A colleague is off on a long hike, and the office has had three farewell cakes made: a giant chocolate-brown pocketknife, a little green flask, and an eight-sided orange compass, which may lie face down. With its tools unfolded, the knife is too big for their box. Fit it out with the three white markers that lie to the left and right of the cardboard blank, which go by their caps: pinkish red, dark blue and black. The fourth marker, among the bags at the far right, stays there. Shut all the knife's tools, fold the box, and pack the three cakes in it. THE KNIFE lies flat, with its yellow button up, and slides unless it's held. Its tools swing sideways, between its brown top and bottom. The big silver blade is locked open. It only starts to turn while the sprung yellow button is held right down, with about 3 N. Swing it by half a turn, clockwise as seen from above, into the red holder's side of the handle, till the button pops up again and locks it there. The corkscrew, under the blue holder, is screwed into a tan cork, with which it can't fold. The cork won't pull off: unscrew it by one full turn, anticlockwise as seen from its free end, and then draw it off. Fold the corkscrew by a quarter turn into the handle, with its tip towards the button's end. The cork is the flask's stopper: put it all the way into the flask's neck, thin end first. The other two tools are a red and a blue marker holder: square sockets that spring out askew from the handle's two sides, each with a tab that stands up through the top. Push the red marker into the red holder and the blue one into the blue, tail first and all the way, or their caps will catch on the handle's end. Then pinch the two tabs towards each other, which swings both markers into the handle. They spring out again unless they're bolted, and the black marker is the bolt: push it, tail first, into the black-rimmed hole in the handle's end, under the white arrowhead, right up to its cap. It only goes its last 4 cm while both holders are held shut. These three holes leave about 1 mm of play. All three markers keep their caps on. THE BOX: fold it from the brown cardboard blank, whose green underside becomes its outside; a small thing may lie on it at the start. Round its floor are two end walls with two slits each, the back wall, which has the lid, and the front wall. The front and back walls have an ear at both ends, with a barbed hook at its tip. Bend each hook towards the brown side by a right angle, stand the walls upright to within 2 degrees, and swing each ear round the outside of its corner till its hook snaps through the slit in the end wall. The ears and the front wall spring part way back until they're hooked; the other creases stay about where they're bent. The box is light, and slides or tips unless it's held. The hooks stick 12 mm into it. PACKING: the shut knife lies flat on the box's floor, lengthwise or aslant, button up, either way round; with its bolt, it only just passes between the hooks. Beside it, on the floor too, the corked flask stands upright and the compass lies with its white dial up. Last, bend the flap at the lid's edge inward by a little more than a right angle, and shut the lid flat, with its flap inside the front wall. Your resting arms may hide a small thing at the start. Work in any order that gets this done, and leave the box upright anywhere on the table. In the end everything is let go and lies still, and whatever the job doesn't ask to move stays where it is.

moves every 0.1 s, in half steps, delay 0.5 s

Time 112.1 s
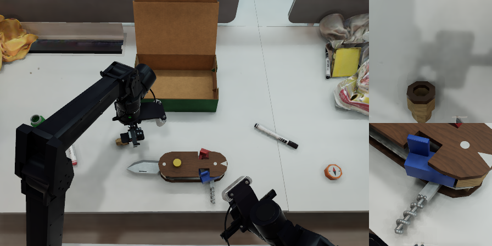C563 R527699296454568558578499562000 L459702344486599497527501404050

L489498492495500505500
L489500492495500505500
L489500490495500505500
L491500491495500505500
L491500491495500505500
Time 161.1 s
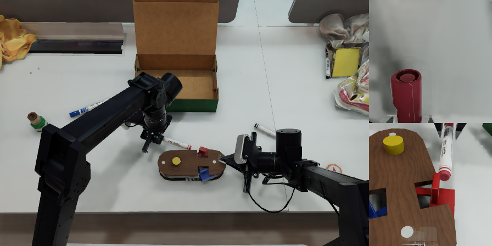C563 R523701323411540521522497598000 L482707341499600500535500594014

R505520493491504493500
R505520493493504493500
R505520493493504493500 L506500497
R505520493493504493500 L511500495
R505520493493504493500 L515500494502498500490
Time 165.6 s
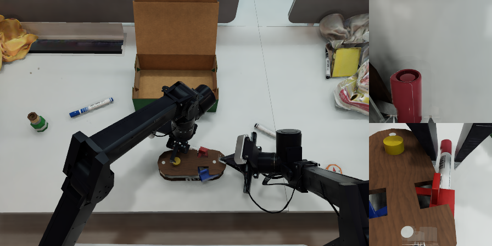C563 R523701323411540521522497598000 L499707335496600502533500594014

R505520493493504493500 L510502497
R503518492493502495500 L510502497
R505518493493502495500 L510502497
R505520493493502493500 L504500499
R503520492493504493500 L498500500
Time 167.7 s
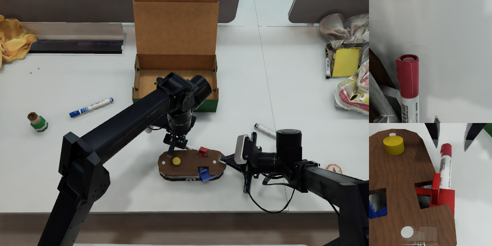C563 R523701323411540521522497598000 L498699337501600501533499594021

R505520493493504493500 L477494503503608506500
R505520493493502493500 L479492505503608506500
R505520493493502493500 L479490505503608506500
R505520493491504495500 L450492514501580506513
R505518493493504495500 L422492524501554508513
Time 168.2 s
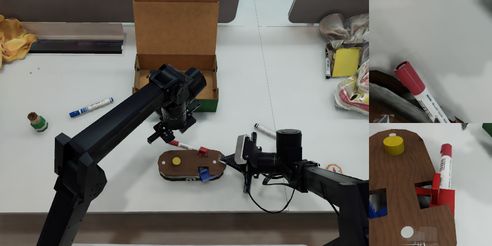C563 R523701323411540521522497598000 L495695337501600501586498551021

R505518493493504493500 L405484534503536506507
R505520493491502493500 L432482525503522504500
R505520493491502495500 L435484522503524504500
R505520493493504495500 L424486524503528506500
R505518493493504493500 L407480534503530506500
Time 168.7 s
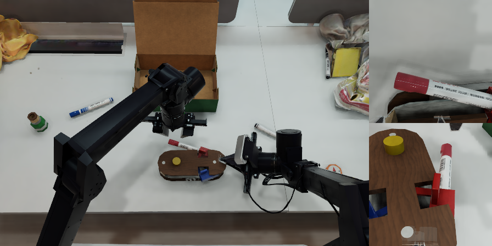C563 R523701323411540521522497598000 L490695338503600500599498485033

R505518493493504493500 L432484523503522506500
R505520493491504493500 L433488517501522506500
R505520493493502495500 L425488518501528506500
R505520493493502495500 L406488528501530506500
R505518493491504495500 L431488519501522504500
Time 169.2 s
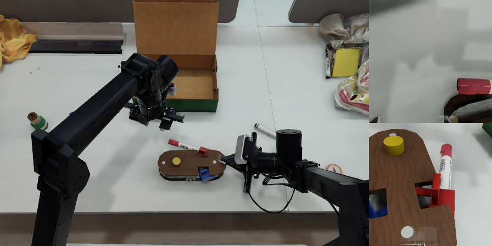C563 R523701323411539521522497598000 L475693345504600502594497466034

R505518493491504493500 L435492516499522504500
R505520493493504493500 L427494519499528504500
R505520493493504493500 L408498526501530506500
R505520493493502493500 L431498515499520506500
R505520493491502493500 L438504514499522506500
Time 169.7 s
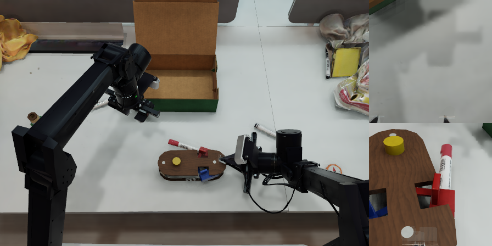C563 R523701323411539521522497598000 L462692351503600502587498450034

R505518493491504493500 L429510517499528506500
R505520493493504495500 L410512524499530506500
R505520493493504495500 L433506515499522506500
R505518493493502495500 L438506512499522504500
R505520493491502493500 L431508517499528504500
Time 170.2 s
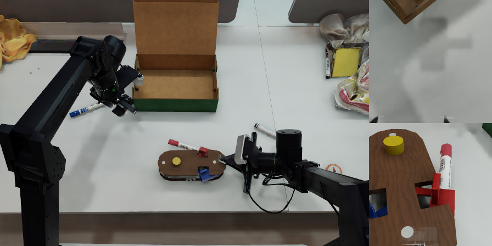C563 R523701323411540521522497598000 L450692356504600502576498436034

R505520493491504493500 L417512521497528506500
R505520493493504495500 L434508511497520506500
R505520493493504493500 L447504503497520506500
R505518495493504493500 L451502504497518504500
R505520493491504493500 L449502503497516504500
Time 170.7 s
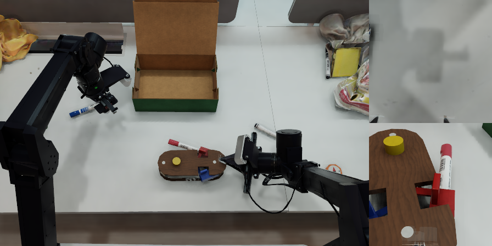C563 R523701323411540521522497598000 L437696361505600503563499422034

R505520493491504493500 L454502500496512503500
R505520493491504493500 L462500497496510503500
R505520493491504493500 L468500496496510503500
R505520493491504493500 L471500494496508503500
R505520493493504493500 L469500494496508503500
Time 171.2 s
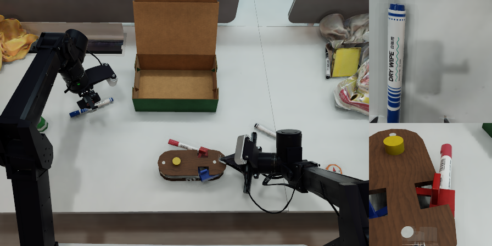C563 R523701323411540521522497598000 L427698366504600503552500415034

R505520493493504493500 L469498494496506503500
R505520495491504493500 L469498494496506503500
R505520495491504495500 L475498493496504503500
R505520493491502495500 L479498489
R505518493493502493500 L483496488
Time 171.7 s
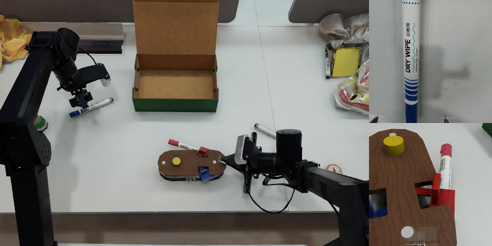C563 R523701323411540521522497598000 L423699368504600503546500411034

R505518493493504493500 L483496488
R505520493493504493500 L483496488
R505520495493504493500 L483496488
R505520493493504493500 L483496488
R505520493493504493500 L483494490
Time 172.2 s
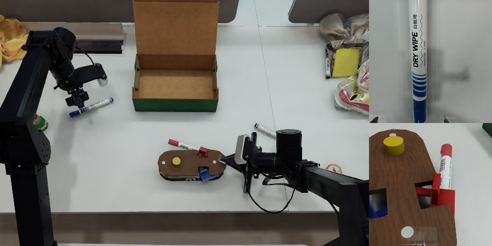C563 R523701323411540521522498598000 L420700369504600502543500410034

R505520493493504493500 L485494492
R505520495491504493500 L491494495
R505520495491502493500 L492496497
R505520493491504493500 L492496497
R505518493493504495500 L493496495
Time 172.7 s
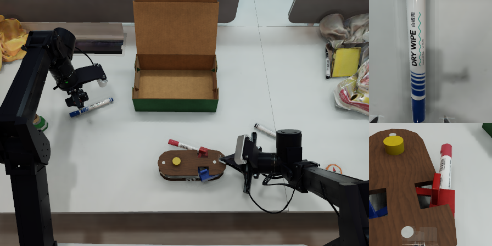C563 R523701323411540521522497598000 L420700368504600501543499410034

R505518495493504493500 L492498497
R505520493493502493500 L492496497
R505520493493502493500 L492496497
R505518493493504495500 L492496497
R505520493493504495500 L492496499
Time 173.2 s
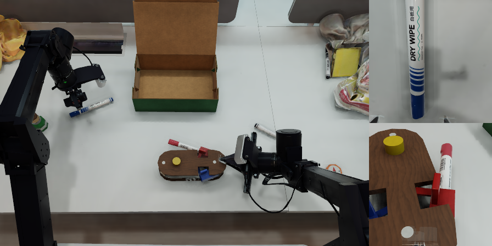C563 R523701323411540521522497598000 L419700368504600501543499410034

R505520493493504495500 L492494499
R505518493491504493500 L492494499
R505518495491504493500 L492496497
R505520493491502493500 L492496497
R505520493493502495500 L492494499
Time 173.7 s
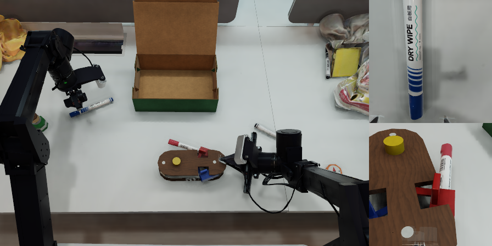C563 R523701323411540521522497598000 L419700367504600500543499410034

R505520493493504495500 L492494499
R505518495493504493500 L492494499
R505520493493504493500 L492496497
R505520493491504493500 L492496497
R505520493493504493500 L492498497
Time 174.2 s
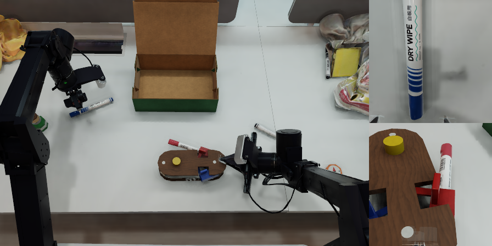C563 R523701323411540521522497598000 L419700367504600500543499410034

R505520493491504493500 L492496497
R505520495491504493500 L492496497
R505520493491504493500 L492498497
R505520493493504493500 L492496497
R505520493493504493500 L492496497
R505520493491502493500 L492498497
R505520493491504493500 L492496497
R505520493493504495500 L492496497
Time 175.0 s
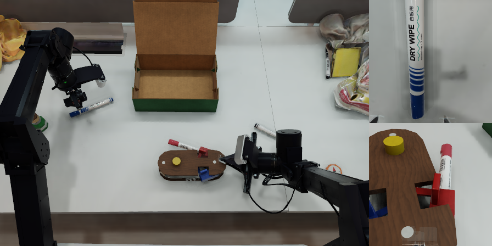C563 R523701323411540521522497598000 L419699368504600501543499410034

R505520495493504495500 L492496497
R505518495491502493500 L492496497
R505520493491502493500 L492496497
R505520493493504493500 L492498497
R505518493495504493500 L496498499
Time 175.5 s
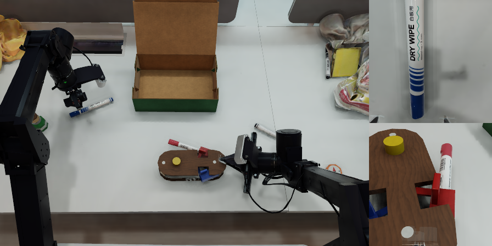C563 R523701323411540521522497598000 L419699368504600501543499410034

R505520495493504493500
R505520493493504495500
R505520493493504495500
R505518495491502493500
R505518493491502493500 L498520500
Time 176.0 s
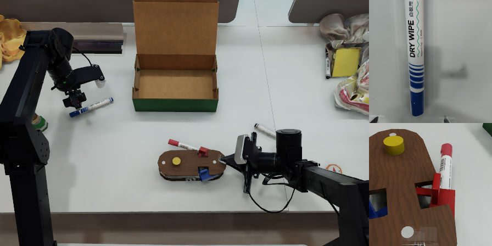C563 R523701323411540521522497598000 L418700367503600500543499410034

R505520493493504495500 L498542500
R505518495495504495500 L497554504500502500500
R505518495493504493500 L497550508
R505518493491502493500 L497552508
R505520493491502493500 L497558504502502500500
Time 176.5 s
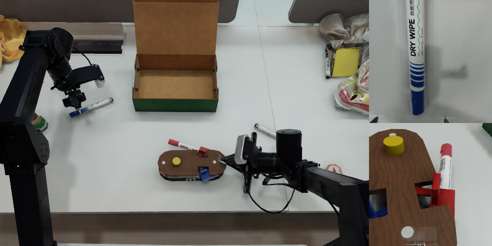C563 R523701323411540521522498598000 L418700367503600500543499410034

R505520493493504495500 L499538504
R505518493493504495500 L499518504
R505518495493504493500 L499504504502500500466
R505520493491504493500 L500504502500500500466
R505520493493504493500 L498504500500500500481
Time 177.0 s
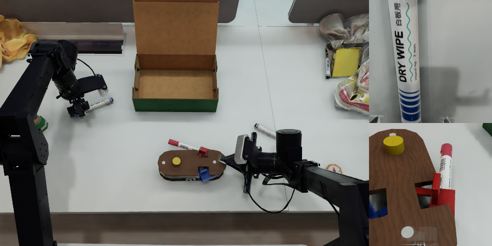C563 R523701323411540521522498598000 L418713367503600499542498409034

R505520493493504493500 L500504500500500500487
R505520495493504493500 L500504500500500500487
R505520495491504495500 L500504500500500500487
R505520493491504493500 L500460500
R505518493491502493500 L500418498
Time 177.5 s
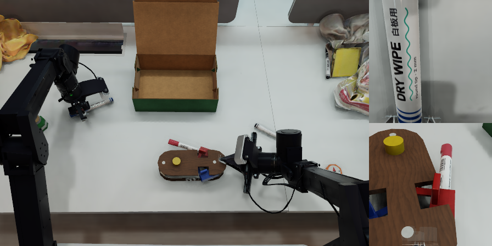C563 R523701323411540521522497598000 L418714367503600500542499409014

R505520493491502493500 L515402476
R505520493493504495500 L533410450496502499490
R505518493495504495500 L546442440
R505518495493504493500 L551472436
R505520493491502493500 L546488442
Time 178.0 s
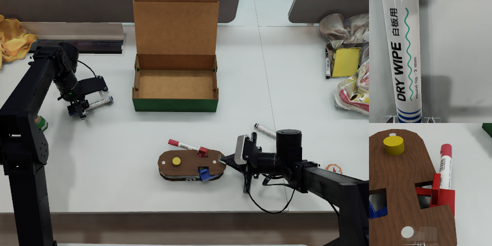C563 R523701323411540521522498598000 L418708368502600501542500409014

R505520493491502493500 L545490449
R505520493493504495500 L545492449
R505520493493504495500 L545496447502500500490
R505518495493504493500 L545496447
R505518495491504493500 L548496446
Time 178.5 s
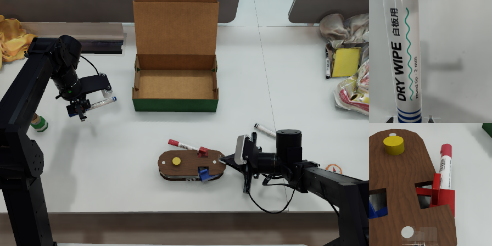C563 R523701323411540521522497598000 L427695354503600498540497408014

R505520493491504493500 L545496447
R505520493493504493500 L546498445
R505520495493504493500 L546500445
R505520495493504493500 L546502445
R505520493493504493500 L546504445502498498490
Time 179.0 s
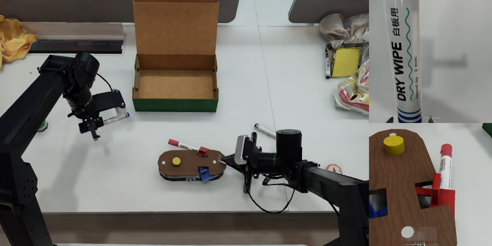C563 R523701323411540521522497598000 L438694340502600499539498408014

R505520495493504493500 L546506445
R505520495491504493500 L545506447
R505520493491504493500 L546508445500498500490
R505520493491502493500 L546510444
R505520495493502493500 L546510445
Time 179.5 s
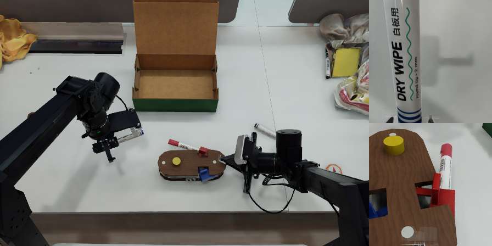C563 R523701323411540521522497598000 L449694326502600499538498408014

R505520493493504495500 L546508445
R505518493493504495500 L546508444
R505518495493504493500 L544510445
R505520495493504493500 L544510445
R505520493493504493500 L546510444500498500490
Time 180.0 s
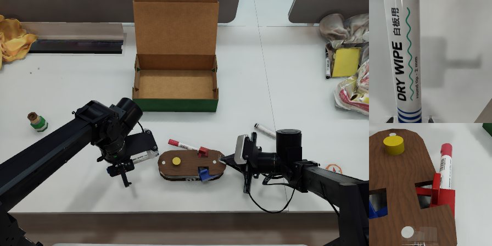C563 R523701323411540521522498598000 L460696312502600499536498407014

R505518495493504493500 L546510445
R505520495491504493500 L532524472
R505520493491504493500 L520538499
R505520493493504493500 L509530507
R505520495493504493500 L511524510
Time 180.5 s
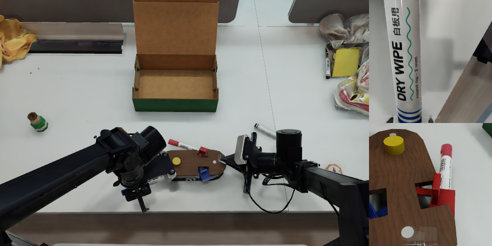C563 R523701323411540521522497598000 L471698298502600499536498407014

R505520493491504493500 L513524510
R505520493491504493500 L513528510
R505520495491504493500 L509518507
R505520493491504493500 L509512507
R505520493493504493500 L511508508
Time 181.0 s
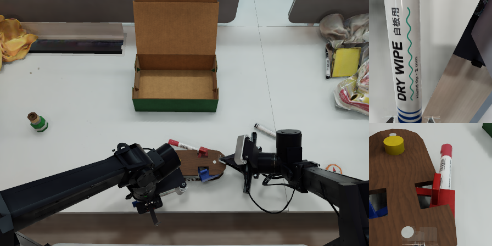C563 R523701323411540521522496598000 L476703295502600499536498407014

R505520495493504493500 L515504510
R505520495491504493500 L515504510
R505518493491504495500 L515504510
R505520493493504495500 L513506508
R505520493493502493500 L509504505
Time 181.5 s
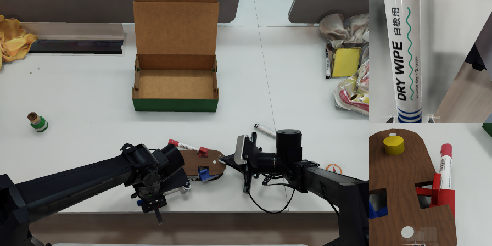C563 R523701323411540521522497598000 L478707297502600499536498407014

R505518495491502493500 L504502503
R505520493491504493500
R505520493493504495500
R505520495493504495500
R505518495493502493500
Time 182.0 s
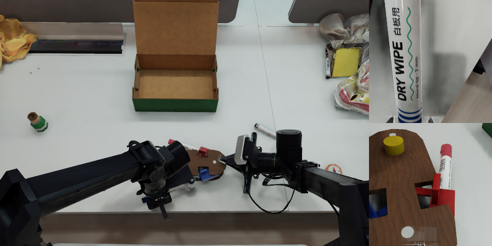C563 R523701323411540521522497598000 L481707298502600499537498407014

R505518493493502493500
R505520493493504493500
R505520493493504493500
R505520495493504493500
R505520495493504493500
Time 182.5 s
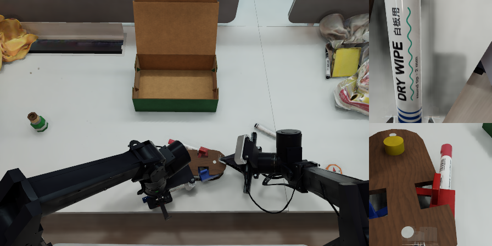C563 R523701323411540521522497598000 L481707299502600499537498407014

R505520495493504493500
R505520493493504493500 L506502503
R505518495493504493500 L512500504
R505520493493504493500 L515500506502500498490
R505520493491504493500 L512500504
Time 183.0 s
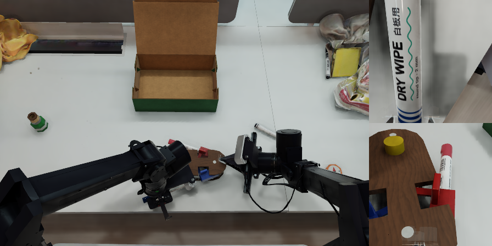C563 R523701323411540521522497598000 L481707299502600499537498407014

R505520495491504493500 L509500505
R505520495491504493500 L513500506
R505520493493504493500 L508500503
R505520493493504493500 L508500501
R505520495493504493500 L509500505
R505518495491504493500 L508500503
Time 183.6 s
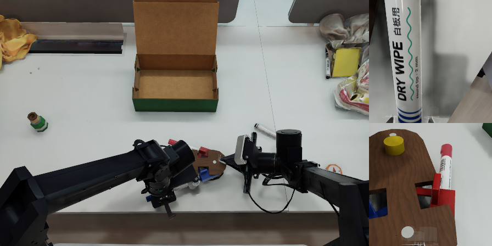C563 R523701323411540521522497598000 L484708300503600500537499407014

R505520493491504493500 L508500503
R505520493493504493500 L510500503
R505520495493504493500 L512500504
R505520495491504493500 L513500506
R505520495491504493500 L513502506
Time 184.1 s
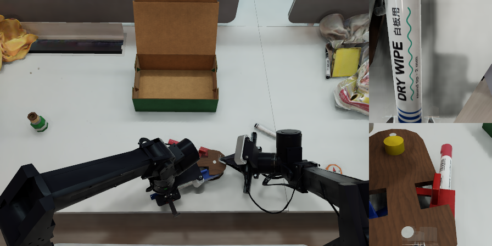C563 R523701323411540521522497598000 L487708301503600500537499407014

R505520493493504493500 L519502507
R505520493493504493500 L525502509503500494490
R505520495493504493500 L529502510503502492490
R505518495491504495500 L535502513503502490490
R505520495491504495500 L538500515503500490490
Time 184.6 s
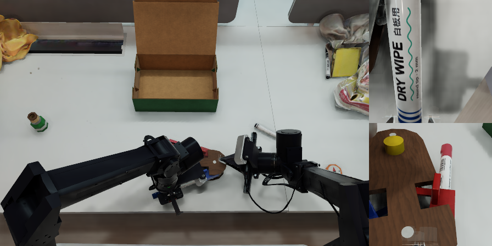C563 R523701323411540521522497598000 L488707301500600499537499407014

R505520493491502493500 L539500513504500488490
R503520492493502493500 L541500513504500486490
R503520492493502493500 L523498509501500494490
R505518493493504495500 L521498509
R503518492493504495500 L519498507
